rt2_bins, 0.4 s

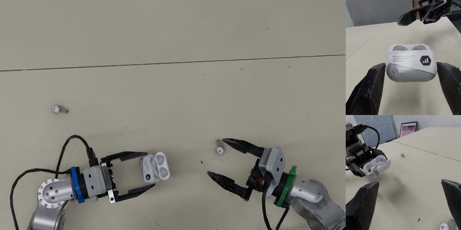R 238 -78 109, 45 89 -6, 87 -46 -21, 66. L 224 64 89, 22 -97 -6, -97 -21 -15, 54. Camera 81 17 940, 28 -1 -96, -4 -100 0

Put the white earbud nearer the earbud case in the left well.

0 135 122 111 88 147 90 41 128 128 128 128 128 128 216
